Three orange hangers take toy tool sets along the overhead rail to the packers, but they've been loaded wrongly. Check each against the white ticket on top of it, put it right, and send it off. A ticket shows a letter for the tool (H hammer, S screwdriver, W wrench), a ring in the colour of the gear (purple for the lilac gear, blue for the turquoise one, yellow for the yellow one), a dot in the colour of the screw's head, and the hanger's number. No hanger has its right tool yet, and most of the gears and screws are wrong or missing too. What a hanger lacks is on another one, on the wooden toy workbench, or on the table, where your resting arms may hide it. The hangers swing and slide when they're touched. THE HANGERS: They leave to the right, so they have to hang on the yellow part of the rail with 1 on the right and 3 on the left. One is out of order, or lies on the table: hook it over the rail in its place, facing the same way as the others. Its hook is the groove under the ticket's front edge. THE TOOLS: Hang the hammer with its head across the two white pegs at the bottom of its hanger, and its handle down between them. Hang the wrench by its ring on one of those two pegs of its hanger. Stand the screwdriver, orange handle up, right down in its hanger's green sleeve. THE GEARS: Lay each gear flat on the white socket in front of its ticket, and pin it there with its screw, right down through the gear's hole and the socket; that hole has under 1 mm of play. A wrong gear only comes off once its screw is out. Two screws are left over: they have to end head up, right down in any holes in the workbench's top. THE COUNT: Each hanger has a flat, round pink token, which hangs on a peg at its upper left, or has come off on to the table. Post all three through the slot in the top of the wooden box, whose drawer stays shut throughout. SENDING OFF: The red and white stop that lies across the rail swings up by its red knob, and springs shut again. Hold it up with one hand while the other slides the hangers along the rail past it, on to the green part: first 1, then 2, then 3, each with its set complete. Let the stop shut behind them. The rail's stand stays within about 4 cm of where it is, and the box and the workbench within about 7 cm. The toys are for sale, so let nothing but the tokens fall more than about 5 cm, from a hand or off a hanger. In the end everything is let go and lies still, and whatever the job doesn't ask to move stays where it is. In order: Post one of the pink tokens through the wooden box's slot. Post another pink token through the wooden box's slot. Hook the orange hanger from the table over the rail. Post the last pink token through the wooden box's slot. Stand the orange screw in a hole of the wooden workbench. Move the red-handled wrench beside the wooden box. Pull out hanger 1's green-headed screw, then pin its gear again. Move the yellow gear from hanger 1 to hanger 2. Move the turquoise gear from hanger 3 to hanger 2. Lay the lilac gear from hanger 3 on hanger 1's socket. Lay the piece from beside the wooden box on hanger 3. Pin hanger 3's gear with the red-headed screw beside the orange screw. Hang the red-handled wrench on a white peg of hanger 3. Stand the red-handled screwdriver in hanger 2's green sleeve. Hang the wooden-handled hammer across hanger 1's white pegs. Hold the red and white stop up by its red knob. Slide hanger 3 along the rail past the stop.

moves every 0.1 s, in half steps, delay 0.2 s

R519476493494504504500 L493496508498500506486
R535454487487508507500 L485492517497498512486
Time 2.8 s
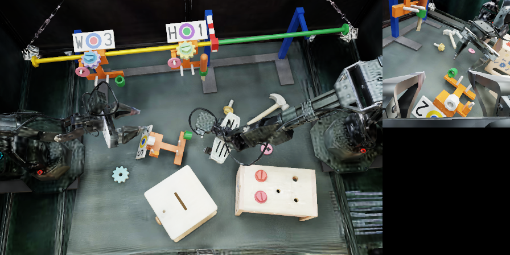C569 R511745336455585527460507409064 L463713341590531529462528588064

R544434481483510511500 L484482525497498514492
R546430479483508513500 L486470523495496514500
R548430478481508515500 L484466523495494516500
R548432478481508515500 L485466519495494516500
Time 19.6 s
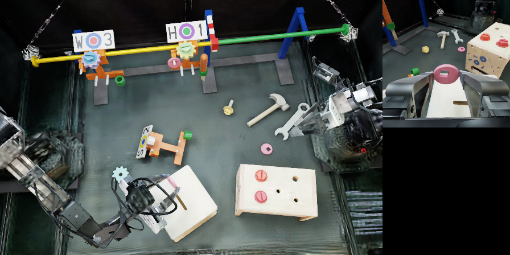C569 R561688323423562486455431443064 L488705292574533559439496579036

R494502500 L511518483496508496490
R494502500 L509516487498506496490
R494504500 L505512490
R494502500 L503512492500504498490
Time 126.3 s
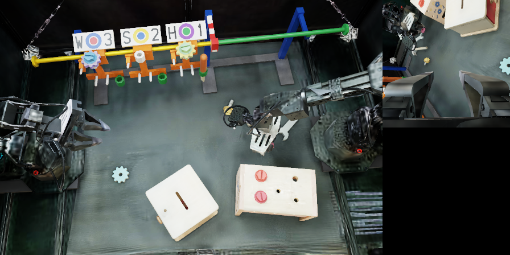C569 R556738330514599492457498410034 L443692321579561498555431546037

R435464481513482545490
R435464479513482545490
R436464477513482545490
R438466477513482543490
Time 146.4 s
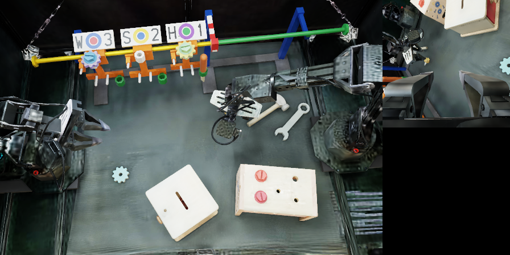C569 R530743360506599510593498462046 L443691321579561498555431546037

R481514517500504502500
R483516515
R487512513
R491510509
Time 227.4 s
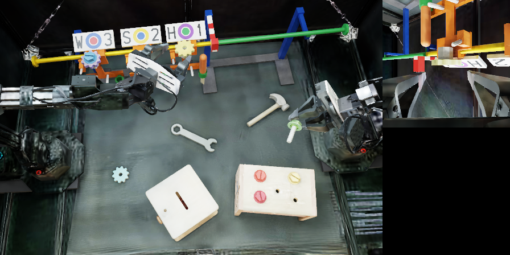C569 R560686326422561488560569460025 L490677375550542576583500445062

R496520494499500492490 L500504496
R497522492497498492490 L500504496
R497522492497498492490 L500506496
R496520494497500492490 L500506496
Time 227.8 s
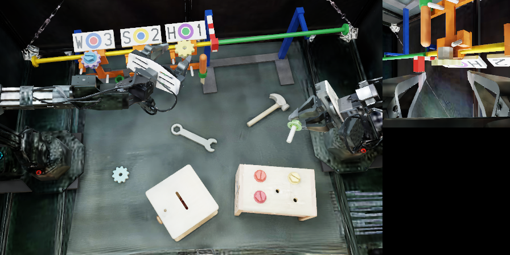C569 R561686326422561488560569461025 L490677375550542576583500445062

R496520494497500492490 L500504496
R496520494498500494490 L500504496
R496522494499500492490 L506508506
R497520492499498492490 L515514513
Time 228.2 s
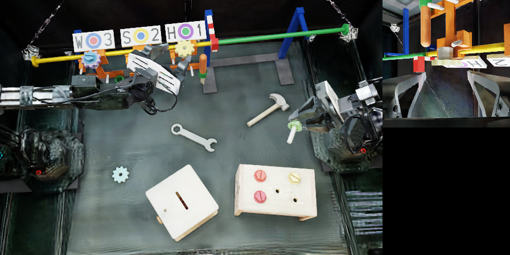C569 R561686327422561488560569460025 L490677375550542576583500445062

R497520492496498494490 L518518521
R496520494496500494490 L516518523
R496522494497500492490 L517512519
R496522494497500492490 L513506513
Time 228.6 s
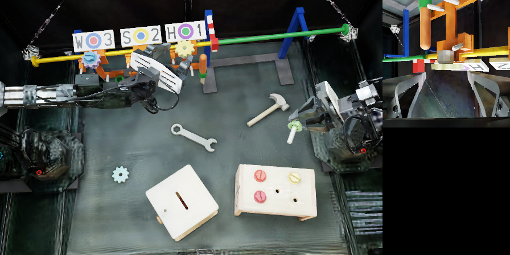C569 R561686326422561488560569461025 L491679377550542575583500444062

R496520496497500492490 L511504511
R496520494499500492490 L513506513
R496520496499500492490 L515508515
R496520494498500494490 L515508515
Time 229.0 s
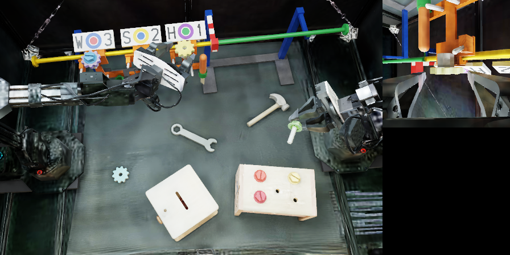C569 R561686327422561488560569460025 L493680379550542575583500444062

R495520492496500494490 L511506511
R497522492497500492490 L508504507
R497522492497498492490 L506500504
R497520492497498492490 L506500502
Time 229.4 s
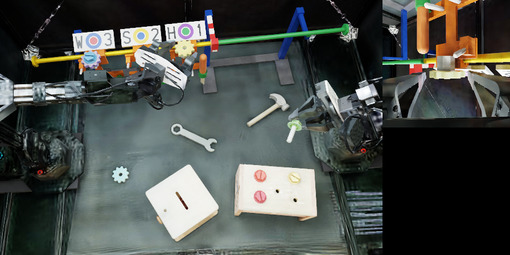C569 R560686327422561489560569460025 L494681381550542575583500444062

R496520494499500492490 L506500502
R496522496499500492490 L504500502
R496520494498500494490 L504500502
R497522492497500492490 L504502502
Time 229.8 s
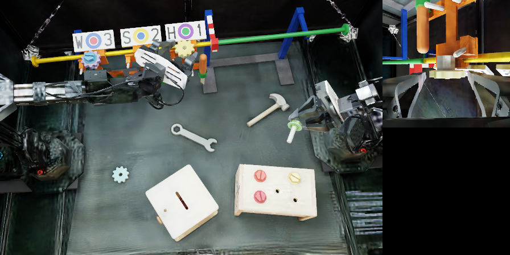C569 R561686327422561488560569460025 L494681381550542575583500444062

R497520492496500494490 L506500502
R497520492496498494490 L506502502
R497522492497498492490 L506502500
R496522494497500492490 L504502504
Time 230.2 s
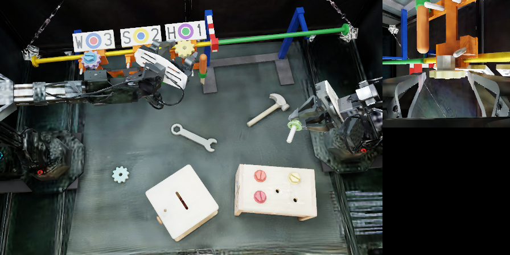C569 R561686326422561488560569460025 L494681381550542575583500444062

R496520496499502492490 L504502502
R496520494499500492490 L504502502
R497520492499498492490 L504502502
R496520494496498494490 L504502502
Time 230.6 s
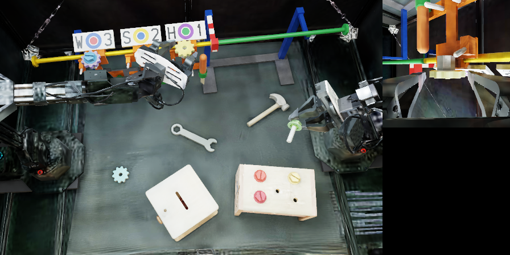C569 R561686327422561489560569460025 L494681381550542575583500444062

R496520494496500494490 L506502502
R496522496497502492490 L504502502
R496520494497500492490
R497522492499498492490
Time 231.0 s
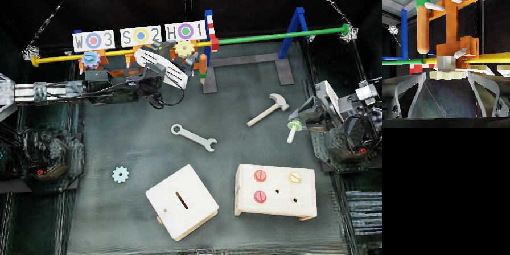C569 R561686327422561489560569460025 L494681381550542575583500444062

R497520492498500494490
R496520494496500494490
R497520492496498494490
R496522494499498492490
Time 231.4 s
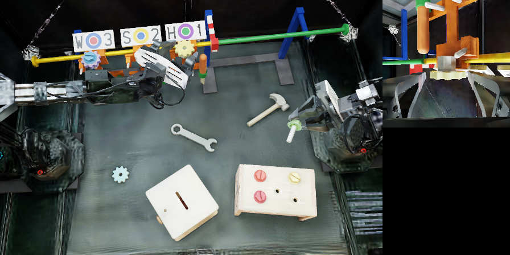C569 R561686326422561488560569460025 L494681381550542575583500444062

R496522496497500492490
R496522494497500492490
R496522496499502492490
R496520494499500492490
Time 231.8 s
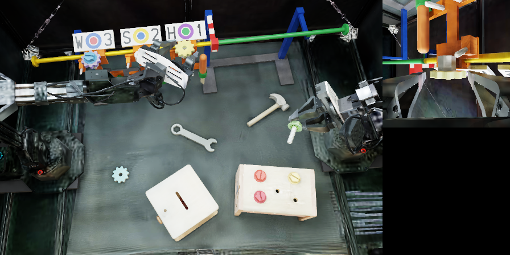C569 R561686326422561488560569461025 L494681381550542575583500444062

R497520492499498492490 L500500500500500502460
R497522492499498492490 L500502500500500502460
R496520494496500494490 L500504498500502502460
R496520494496500494490 L500500500500502502460
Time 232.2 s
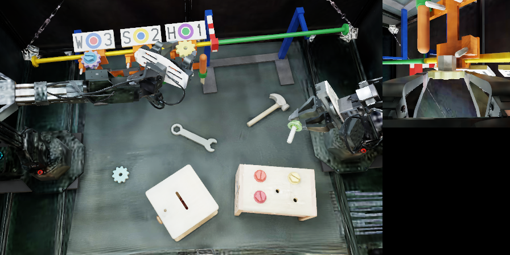C569 R561686326422561488560569460025 L495681381550542575583500445050

R496518494496500494490 L500502500500500502460
R496522494499500492490
R496520494499500492490
R496520494499500492490
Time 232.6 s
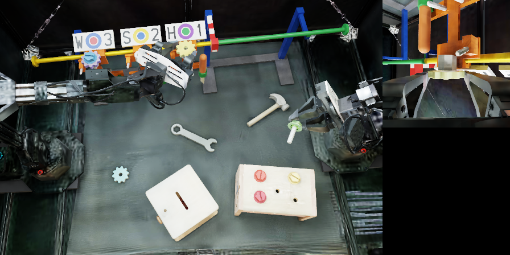C569 R561686327422561488560569460025 L495681381550543575583500444050

R497520492496498494490
R497520492496498494490
R496520494496500494490
R496520496496500494490
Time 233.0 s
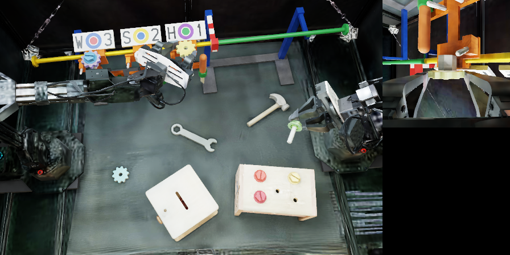C569 R561686326422561488560569461025 L495681381550543575583500444050

R496522494497500492490
R496520496497500492490
R496522494499500492490
R496520496499500492490
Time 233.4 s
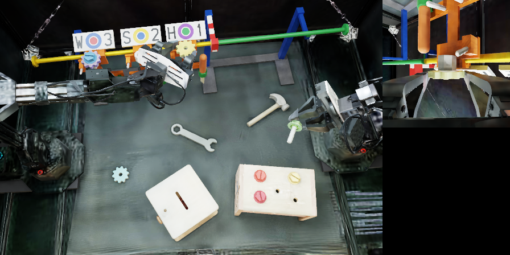C569 R561686326422561488560569461025 L495681381550543575583500444050

R496520494499500492490
R496520494497500492490
R497520492496500494490
R497522492497498492490
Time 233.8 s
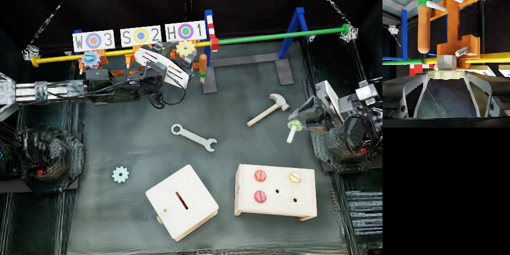C569 R561686327422561488560569460025 L495681381550543575583500444050

R496518494496500494490
R496520494496500494490
R496520494498500494490
R496522494499500492490
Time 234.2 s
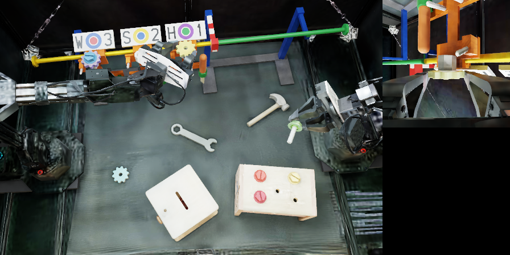C569 R561686326422561488560569460025 L495681381550543575583500444050

R497522492499500492490
R496520494497500492490
R497522492497498492490
R496522494496498494490
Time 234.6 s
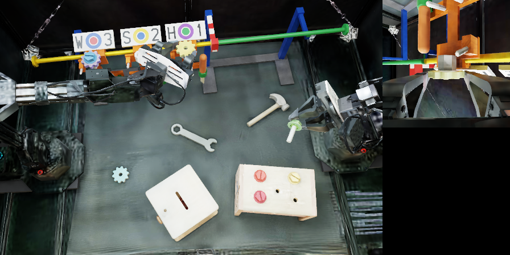C569 R561686326422561488560569460025 L495681381550543575583500444050

R496520494496500494490
R496522496497500492490
R496522494499500492490
R496522494499500492490
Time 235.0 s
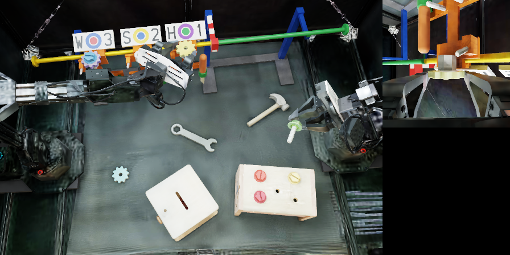C569 R561686326422561488560569461025 L495681381550543575583500444050

R496522494499500492490
R497520492497500492490 L498492500
R497522492497500492490 L498478500
R497522492497498492490 L500476500
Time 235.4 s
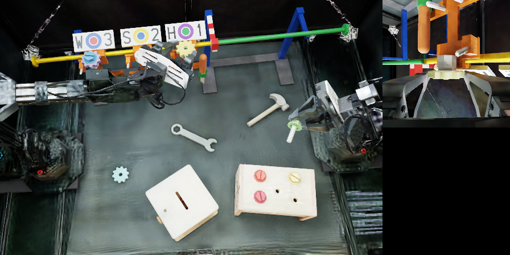C569 R560686327422561489560570460025 L495681381550543575583501444050

R497522492497498492490 L500476498
R496522494497500492490 L476462496500496496490
R496522494497500492490 L454448495498490496490
R496522494499500492490 L434448491496486496490
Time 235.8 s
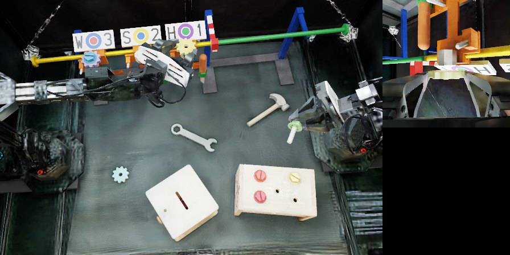C569 R561686326422561488560569461025 L494678381549544576584501445050

R496522496499500492490 L425462490494486498490
R496522494497500492490 L421472490494486500490
R497524492497500492490 L415486490494484502490
R496522494497500492490 L421494488494486502490
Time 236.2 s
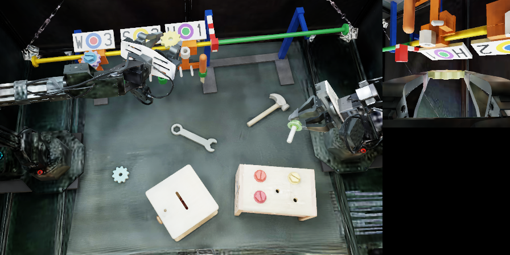C569 R561686326422561488560569461025 L482670381543544579588498453050

R496522494499500492490 L431494489494488502490
R496522494499500492490 L445502490496492504490
R497522492497498492490 L462514493496494504490
R497520492496498494490 L476528494498496504490
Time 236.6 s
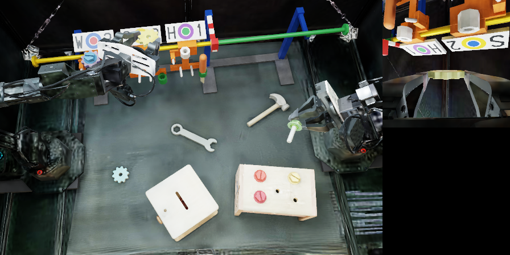C569 R561686327422561489560570460025 L469667380536546581592497461050

R496522494497500492490 L484530493
R496520496499500492490 L486530495498498502490
R496522496499500492490 L488524495
R496522494497500492490 L490524495498498502490
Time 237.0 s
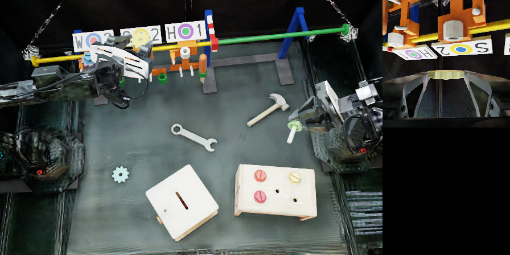C569 R561686326422561488560569461025 L465670379533548581593497463050

R496522494497500492490 L490522495
R496522494497500492490 L492522495500498502490
R496522494499500492490 L492520495
R496520494499500492490 L496514498
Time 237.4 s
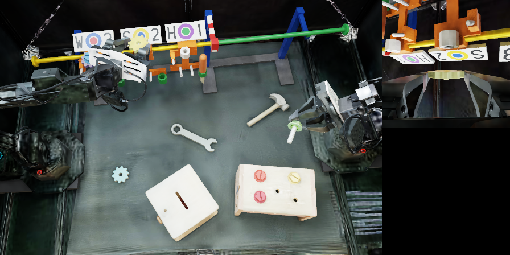C569 R561686326422561488560569460025 L464673379533549581593497464050

R496522494499500492490 L498510496
R497522492497500492490 L498508498
R497520492496498494490 L498510498
R497522492497498492490 L500508498
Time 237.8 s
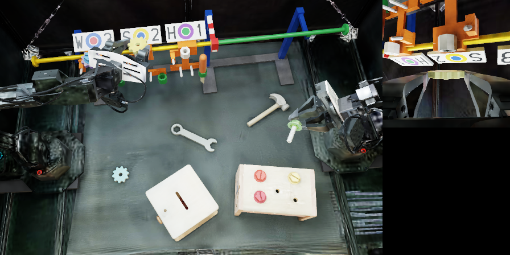C569 R561686327422561489560569460025 L463673379532549581593497465050

R496522494497500492490 L500510498
R496520496498500494490 L498508498
R496522494499500492490 L498508498
R496520494497500492490 L498510498
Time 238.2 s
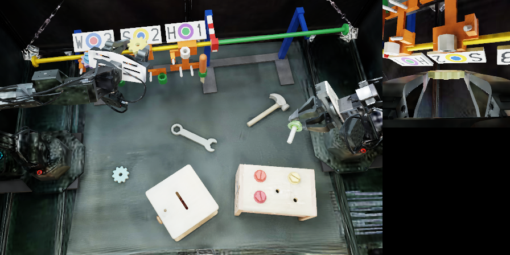C569 R561686326422561488560569461025 L463673379532549581593498465050

R496522494497500492490 L500508498
R496522494497500492490 L500508498
R496522494499500492490 L498508498
R496522494499500492490 L498508498
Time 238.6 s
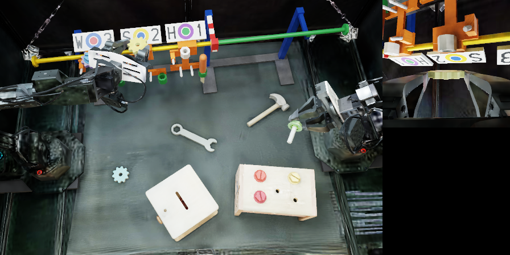C569 R561686326422561488560569461025 L463674379532549581593498465050

R496520494496500494490 L500508498
R497520492496498494490 L500508496
R496522494497500492490 L500508496
R496522496497500492490 L500508496
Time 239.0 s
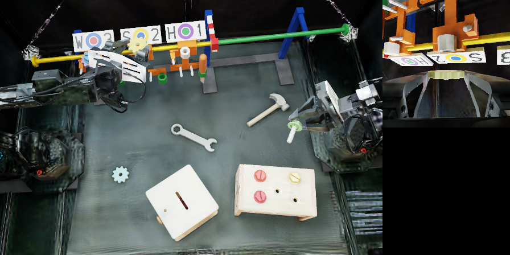C569 R561686326422561488560569461025 L463674379532549581593498465050

R496522494499500492490 L500510498
R496520496499502492490 L500508498
R496522494499500492490 L498508498
R497522492497498492490 L498510498
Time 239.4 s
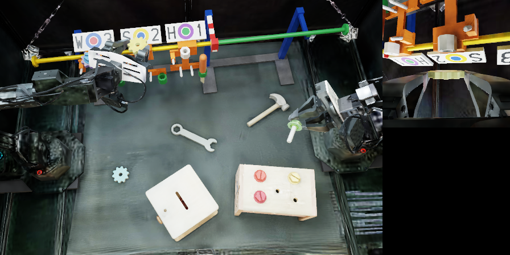C569 R561686327422561489560569460025 L463674379532549581593497465050

R497522492497500492490 L498508500
R496522494497500492490 L498508498
R496520494498500494490 L498510498
R496520494498500494490 L500510498
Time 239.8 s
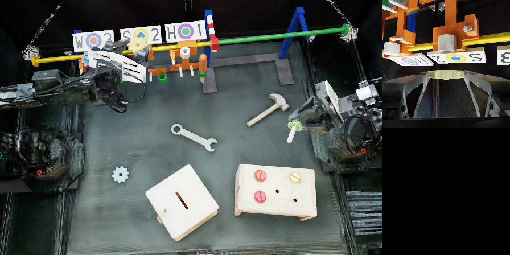C569 R561686327422561488560569460025 L463674379532549581593497465050

R496522494497498492490 L500510498
R497520492496498494490 L498508498
R496518494496500494490 L498508498
R496522494497500492490 L498508498
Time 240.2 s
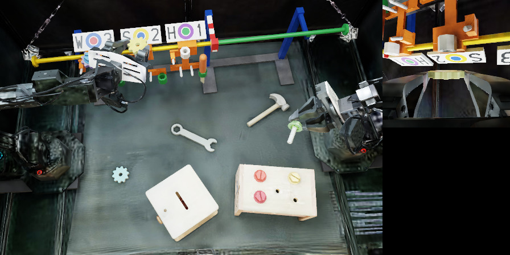C569 R561686327422561488560569461025 L463674379532549581593497465050

R497522492497500492490 L500508498
R497522492497500492490 L500508498
R497520492497500492490 L500510498
R497520492499498492490 L500508498
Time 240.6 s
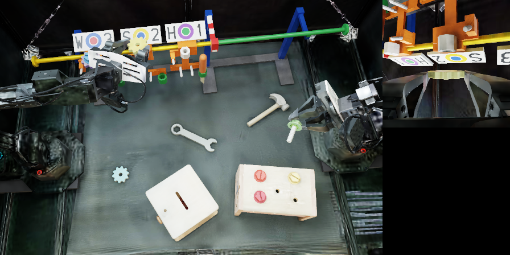C569 R561686327422561488560569460025 L463674379532549581593497465050

R497524492499498492490 L500508498
R497522492499498492490 L498518496498500504490
R496522494499498492490 L498526496
R497522492499498492490 L498532496498500506490
R497522492497500492490 L500528496498502506490
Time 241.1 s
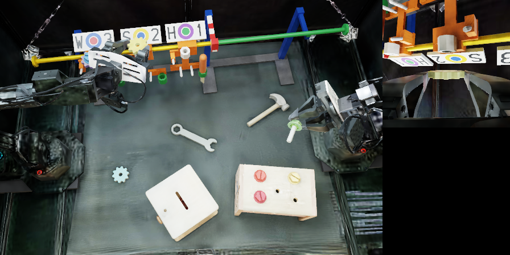C569 R561686327422561488560569460025 L463674379532549581594498465050

R496522494497500492490 L500526496498502506490
R497522492497500492490 L500528496498502506490
R496520494496500494490 L500532496498500506490
R496522494499500492490 L500534496497502508490
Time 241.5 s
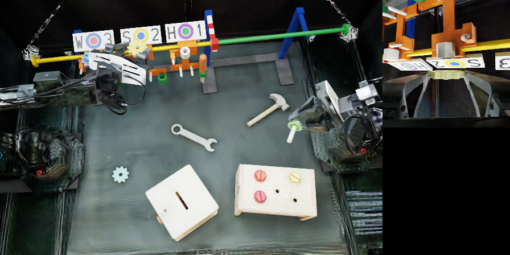C569 R561686327422561488560569460025 L463677378531550581593499464050

R495520492499498492490 L500530496498500506490
R497522492497498492490 L502524498
R497522492497498492490 L502518498
R496520494496500494490 L502516498
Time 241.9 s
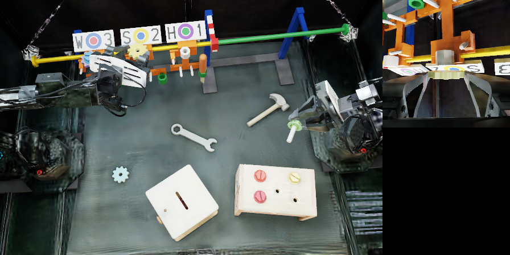C569 R561686326422561488560569461025 L463679378531551580593500464050

R496522496499500492490 L502516498
R496522496499500492490 L500516498
R496522494497500492490 L500516498
R494520494498500494490 L500514498
R496520494496500494490 L502514498
R496520494499500492490 L502514496
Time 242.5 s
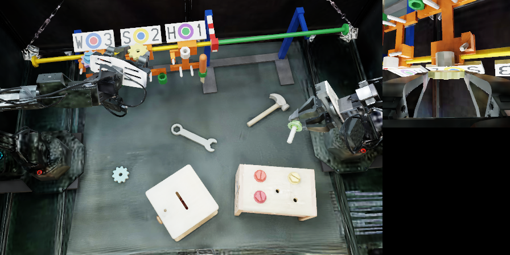C569 R561686327422561488560569460025 L463679378530551580593500464050

R497522492497500492490 L502510498
R496522494497500492490 L500510498
R497522492499498492490 L502510498
R497522492499498492490 L500510498
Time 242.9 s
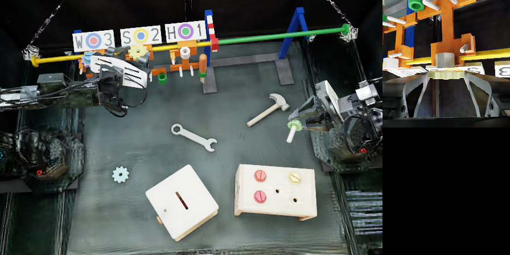C569 R561686327422561488560569460025 L463680378530552580594500465050

R496520494499498492490 L500510498
R497520492499498492490 L500510498
R496520494497500492490 L500508498
R496520494496500494490 L500510498
